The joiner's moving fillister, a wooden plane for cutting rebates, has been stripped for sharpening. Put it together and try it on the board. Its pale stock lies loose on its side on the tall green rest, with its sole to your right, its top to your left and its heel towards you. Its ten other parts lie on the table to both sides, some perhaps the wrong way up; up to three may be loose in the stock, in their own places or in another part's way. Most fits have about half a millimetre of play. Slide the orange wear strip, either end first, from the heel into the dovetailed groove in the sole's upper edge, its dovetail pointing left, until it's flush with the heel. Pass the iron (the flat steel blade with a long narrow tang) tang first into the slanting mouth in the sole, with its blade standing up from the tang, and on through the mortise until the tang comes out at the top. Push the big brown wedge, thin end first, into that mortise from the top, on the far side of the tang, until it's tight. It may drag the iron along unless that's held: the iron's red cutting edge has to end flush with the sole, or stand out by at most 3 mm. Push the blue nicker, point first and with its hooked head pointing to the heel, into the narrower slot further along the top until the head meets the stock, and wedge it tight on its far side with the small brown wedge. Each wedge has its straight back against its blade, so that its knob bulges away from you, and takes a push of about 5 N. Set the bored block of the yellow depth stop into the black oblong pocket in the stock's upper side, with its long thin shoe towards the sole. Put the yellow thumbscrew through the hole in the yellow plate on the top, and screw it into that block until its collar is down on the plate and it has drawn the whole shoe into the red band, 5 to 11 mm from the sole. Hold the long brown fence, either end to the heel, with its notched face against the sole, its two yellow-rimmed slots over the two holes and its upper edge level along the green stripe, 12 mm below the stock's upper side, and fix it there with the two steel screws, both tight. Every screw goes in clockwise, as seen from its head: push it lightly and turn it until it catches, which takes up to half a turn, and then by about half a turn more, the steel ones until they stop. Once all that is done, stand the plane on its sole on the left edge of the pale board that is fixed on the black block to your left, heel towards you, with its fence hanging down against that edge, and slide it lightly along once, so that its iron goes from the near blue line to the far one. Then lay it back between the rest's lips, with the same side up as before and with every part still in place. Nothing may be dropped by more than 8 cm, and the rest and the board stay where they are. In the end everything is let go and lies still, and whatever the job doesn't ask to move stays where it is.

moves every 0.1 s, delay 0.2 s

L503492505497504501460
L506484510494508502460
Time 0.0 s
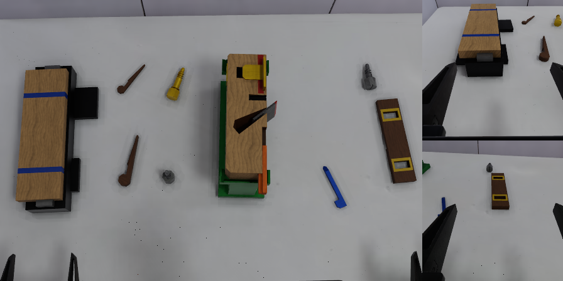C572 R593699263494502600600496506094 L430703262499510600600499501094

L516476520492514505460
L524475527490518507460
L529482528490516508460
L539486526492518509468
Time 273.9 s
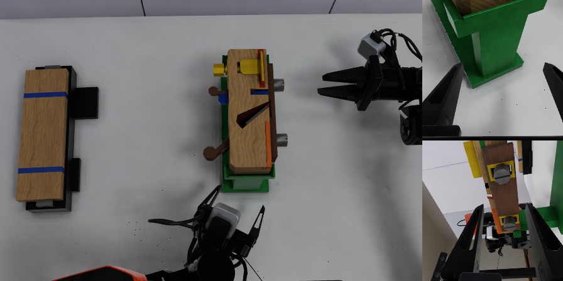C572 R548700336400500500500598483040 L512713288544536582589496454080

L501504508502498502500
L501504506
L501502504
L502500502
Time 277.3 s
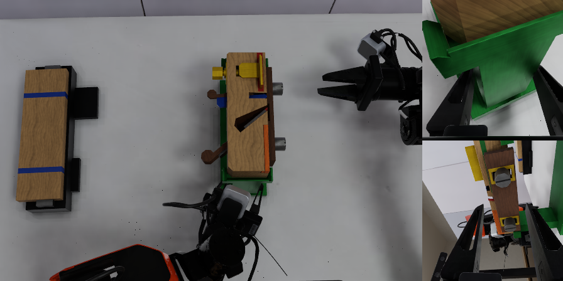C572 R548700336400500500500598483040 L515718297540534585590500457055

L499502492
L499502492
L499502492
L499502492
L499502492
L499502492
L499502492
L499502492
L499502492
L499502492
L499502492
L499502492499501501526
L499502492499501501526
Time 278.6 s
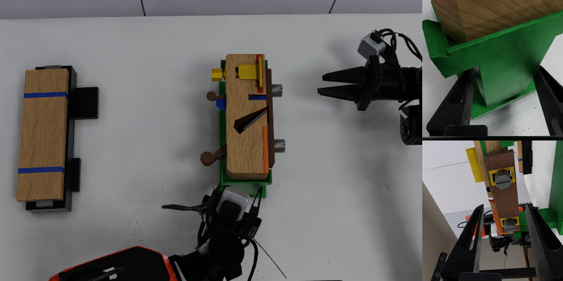C572 R548700336400500500500598483040 L515718297540534585590500457055

L500501493499501500521
hold
hold
hold
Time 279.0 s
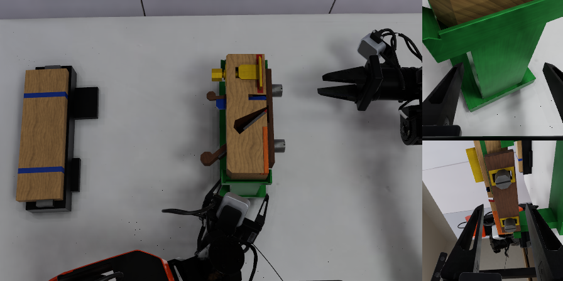C572 R548700336400500500500598483040 L515719294541535584590500456079

hold
L495497496
L492495492
L492494490
L495495492
L496496493
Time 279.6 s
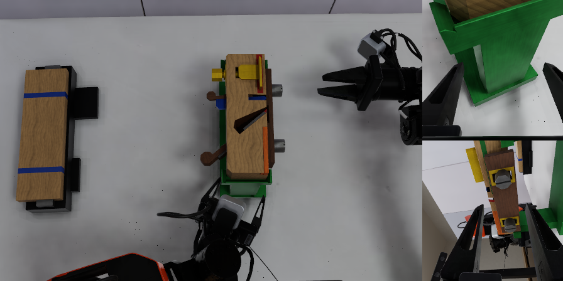C572 R548700336400500500500598483040 L512717292541535584590500457079

L496497493
L496497493
L496497493
L496497494
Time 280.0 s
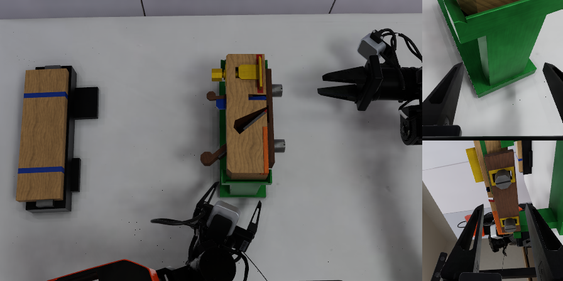C572 R548700336400500500500598483040 L511716290541535584590500457079

L497498495
L499499497
hold
hold
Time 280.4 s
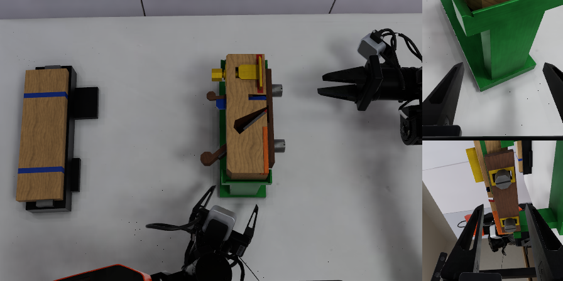C572 R548700336400500500500598483040 L509715288541535584590499457079

hold
hold
hold
hold
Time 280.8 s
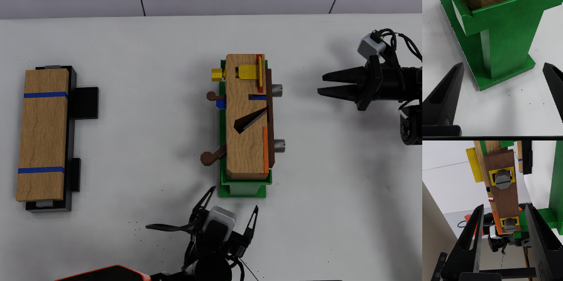C572 R548700336400500500500598483040 L510715288541535584590499456079

hold
hold
hold
hold
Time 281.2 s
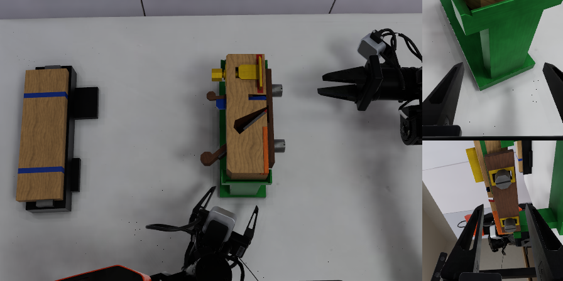C572 R548700336400500500500598483040 L510715288541535584590499456079

hold
hold
hold
